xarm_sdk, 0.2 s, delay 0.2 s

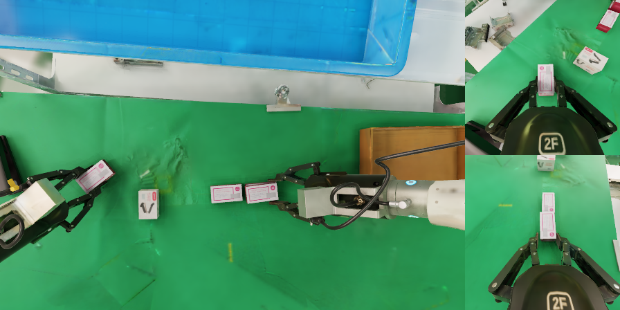R 378 -159 18, -3 64 -77, 100 6 1, 44. L 418 215 15, 39 -51 -77, -79 -61 0, 36. Camera 467 -11 679, -1 -9 -100, -2 -100 9
right.set_servo_cartesian([378.1, -159.2, 18.2, 179.4, -39.6, 93.8])
right.set_gripper_position(387)
left.set_servo_cartesian([418.2, 214.6, 14.9, -180.0, -39.8, -52.4])
left.set_gripper_position(315)

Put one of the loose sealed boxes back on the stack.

right.set_servo_cartesian([377.2, -160.5, 21.4, 179.4, -39.4, 93.8])
right.set_gripper_position(376)
left.set_servo_cartesian([417.6, 213.7, 14.8, -180.0, -39.8, -52.4])
left.set_gripper_position(257)
